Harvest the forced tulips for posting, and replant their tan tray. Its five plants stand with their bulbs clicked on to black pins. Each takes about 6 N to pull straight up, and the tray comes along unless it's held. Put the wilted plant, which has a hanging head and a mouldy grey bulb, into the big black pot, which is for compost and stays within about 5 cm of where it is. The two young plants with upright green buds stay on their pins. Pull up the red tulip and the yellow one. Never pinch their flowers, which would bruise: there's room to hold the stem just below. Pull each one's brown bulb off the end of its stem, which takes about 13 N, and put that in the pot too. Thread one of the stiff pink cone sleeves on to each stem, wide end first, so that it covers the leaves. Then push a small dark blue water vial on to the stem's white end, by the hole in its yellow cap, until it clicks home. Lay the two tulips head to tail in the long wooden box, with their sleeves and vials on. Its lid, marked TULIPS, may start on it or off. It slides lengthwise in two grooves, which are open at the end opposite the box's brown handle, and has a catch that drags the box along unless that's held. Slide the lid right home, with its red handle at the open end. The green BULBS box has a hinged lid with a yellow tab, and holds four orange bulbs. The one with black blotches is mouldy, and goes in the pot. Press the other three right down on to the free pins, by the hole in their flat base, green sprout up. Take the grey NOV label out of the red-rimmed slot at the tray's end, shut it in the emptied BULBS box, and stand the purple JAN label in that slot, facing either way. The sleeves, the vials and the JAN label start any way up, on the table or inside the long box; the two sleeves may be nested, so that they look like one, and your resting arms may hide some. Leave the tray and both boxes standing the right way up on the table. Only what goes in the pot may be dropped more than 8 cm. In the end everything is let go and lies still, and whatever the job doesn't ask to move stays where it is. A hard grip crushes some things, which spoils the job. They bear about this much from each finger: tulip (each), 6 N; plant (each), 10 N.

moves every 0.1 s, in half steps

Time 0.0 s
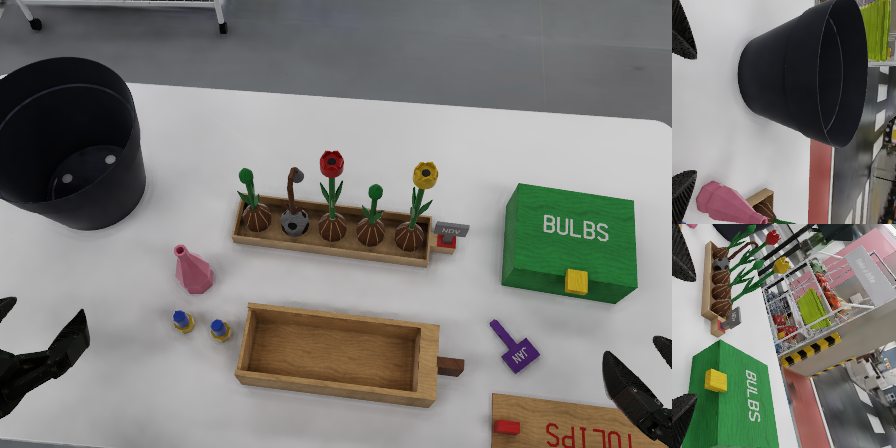C563 R578672305455526585584546530094e550652189 L408687321522548585598490480094e423645186

R460496526503502490460 L553500501499500503460
R419492553505506479460 L605500504497500503460
R388488560509504478460e487484458 L640500502494504502460e501490485
R389490558507502478460e491488469 L640500500495504504460e498496494
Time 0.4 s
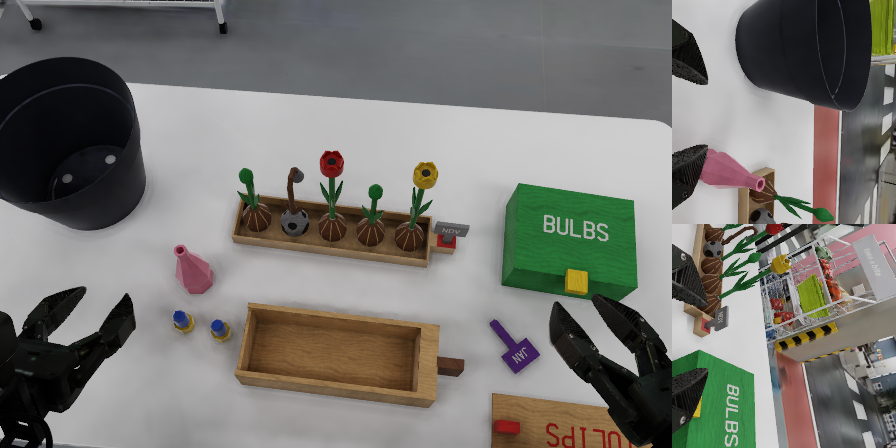C563 R564670315464529589591532526053e547650184 L427688322519551584598494482052e424645185

R391492557507502477466 L642500506497506503471
R392488561509504476476 L641504510496506501481
R388488562507504478488e502506512 L636502527496504501491e509528550
R388486562507502478500e515510524 L636504538496504501500e507536568
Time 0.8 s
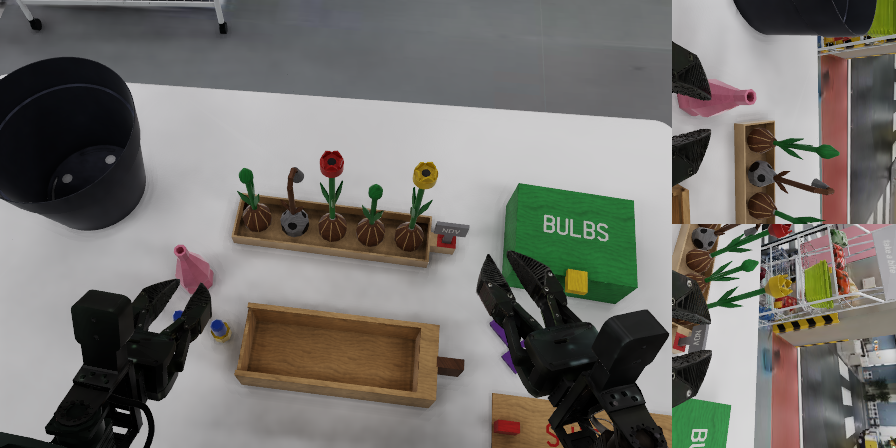C563 R544669328474531592597513523025e545650185 L453689325518555582598496481028e427648191

R388484562509502476500 L631510548497506503500
R388486562509502478500 L627514553497504503500
R428490536505500490500e521512535 L622514559499504503500
R472494512e543504515 L621516562499504503500e517524610
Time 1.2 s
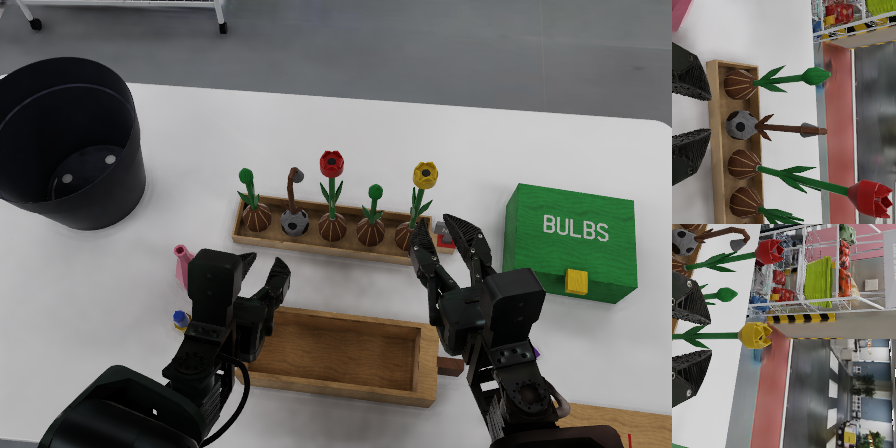C563 R527667338480529593598501521025e547653192 L477693336518557580598498480028e433655209

L620518560497502503500e514518620
L616516561498504505500
Re524498502 L570508537
Re524498502 L525500512e502500529
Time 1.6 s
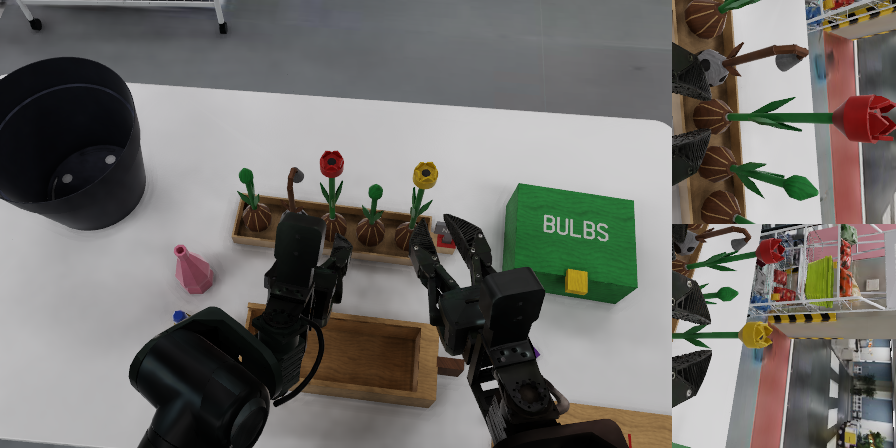C563 R527667338480529593598501521025e551653193 L495695345518558579598500478028e436657226

Le493500509
hold
hold
hold
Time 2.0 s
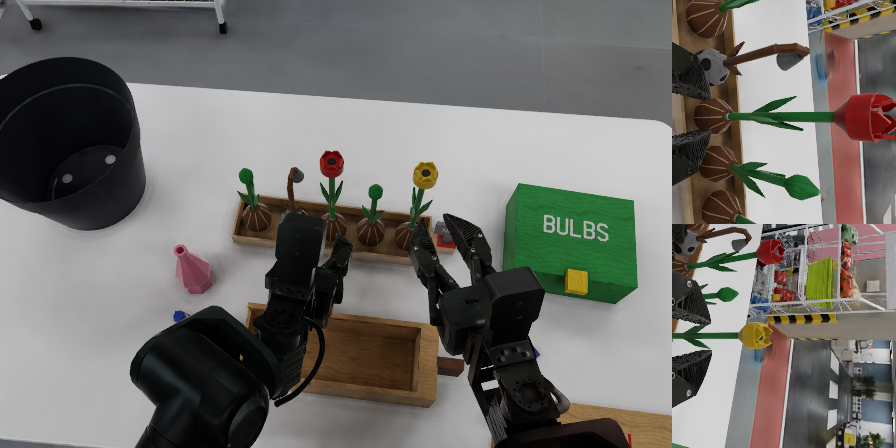C563 R527667338480529593598500521025e552653193 L495695345518559579598500478028e435657227

hold
hold
hold
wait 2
R493508523 L504502518
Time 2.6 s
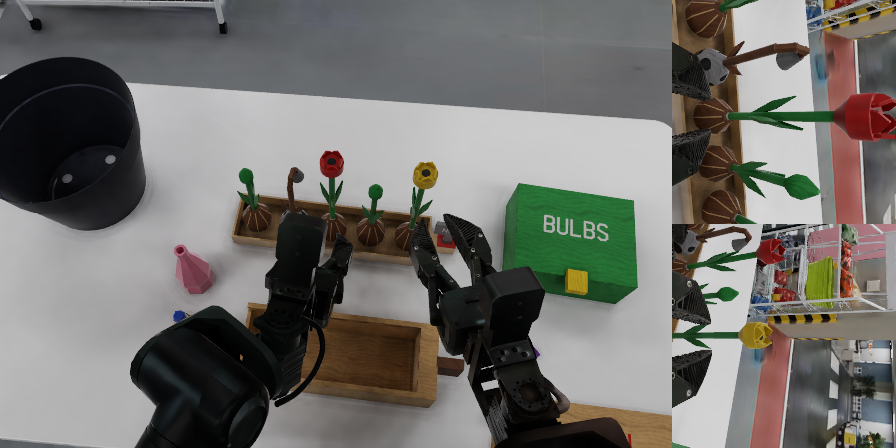C563 R527668339480530593598500521025e553653194 L495696346518559579598500478028e435657228

R487514543 L509504533
R489508536e526506540 L509500526
R492504530e538502536 L507502527e483496544
R493508530 L508504529e478494552
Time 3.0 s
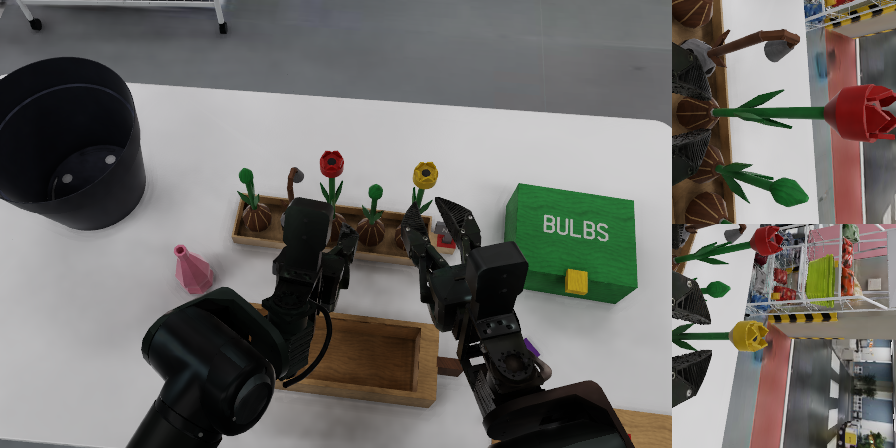C563 R525669345480530593598501521025e556654201 L497697350518559579598499478028e435656233

R491506524 L502500531
R494506519e524498526 L505506513
R494504519e530498526 L503512503
R497504516 L504514499e474496522
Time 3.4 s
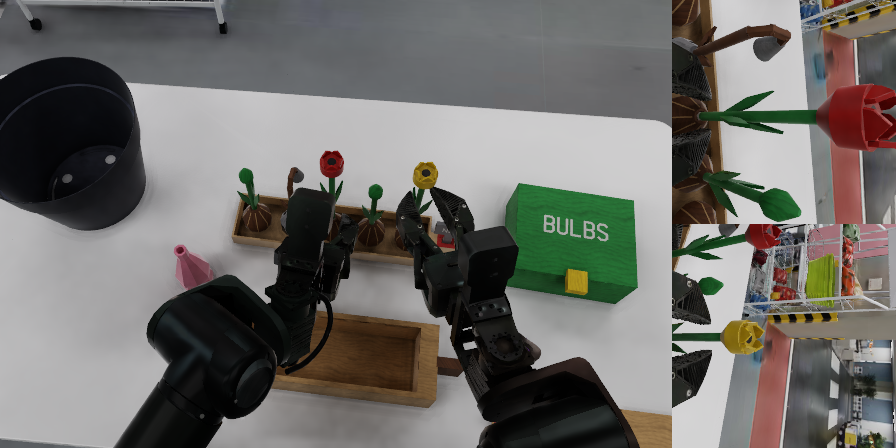C563 R524671350480529593598500521025e560654207 L497698354518559579598499478028e433656238

R496502512 L502510499e465494527
R498502507 L497510503
Re527494510 L502512499
Re530492508 L501514497
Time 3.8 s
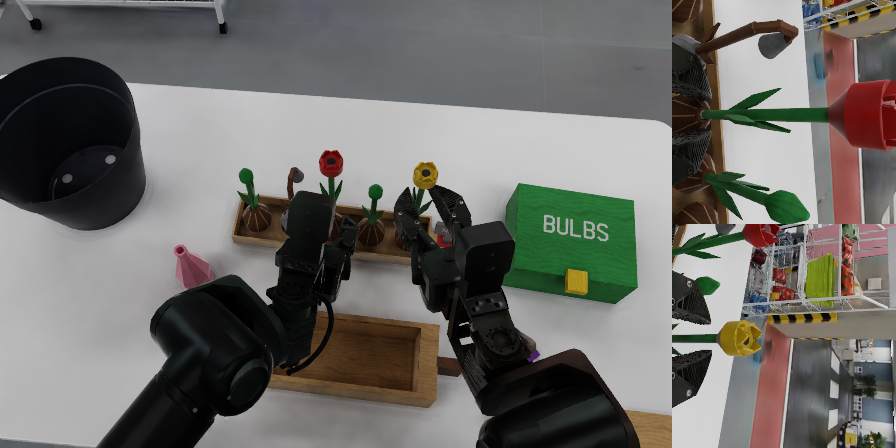C563 R524671351480529593598501521025e562654209 L497699355518558580598499478028e429655241

L499514498e476494521
L499514496e476494521
L501512496
L500510494
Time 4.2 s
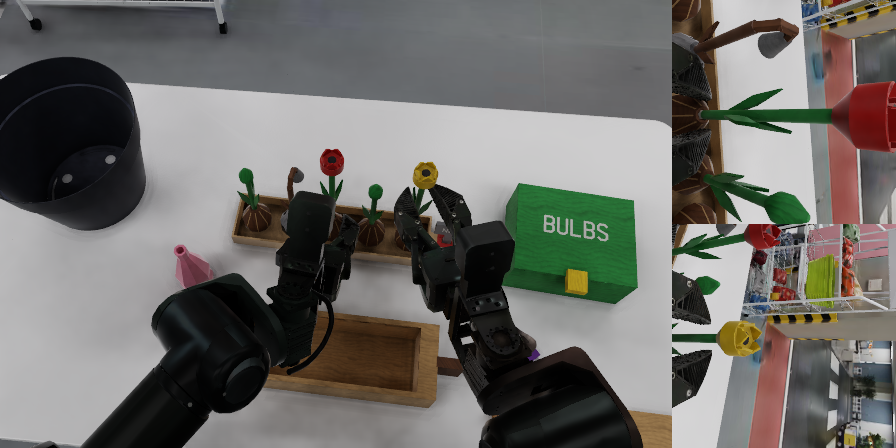C563 R524671351480529593598500521025e564654209 L497700355518557580598499478028e426654244

L500510494
L500510494
L500510494
L500510494
L498510494
L498510494
L500510494
L500510494
L498508494
L498508494
R500500500500500500483 L500510494
